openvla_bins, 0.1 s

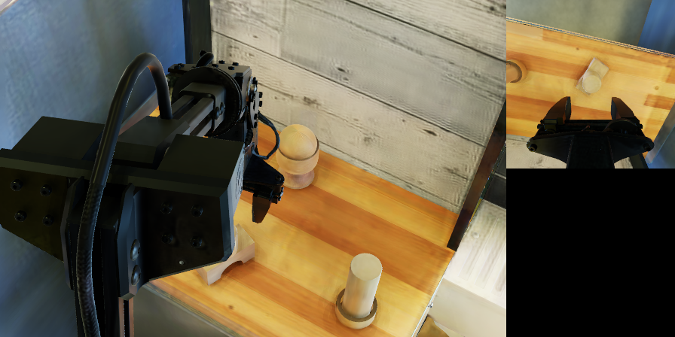R -21 28 715, 0 58 82, -94 -28 19, 55. Camera 681, 0 -60 -80

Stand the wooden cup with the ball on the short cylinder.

134 120 134 130 125 125 255
